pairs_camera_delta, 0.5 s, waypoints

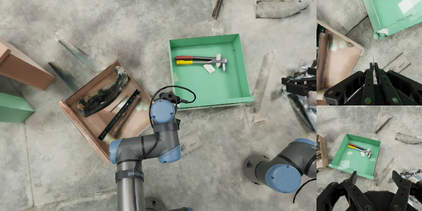R 441 -97 613, -18 -35 92, 93 -36 4, 87. L 37 71 886, 8 17 98, 96 26 -12, 7. Camera 1027, 0 -14 -99

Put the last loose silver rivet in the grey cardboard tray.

L: position x=+120 y=+93 z=+85 rotation rx=-0.3 ry=+7.6 rz=+43.8 grip=-7
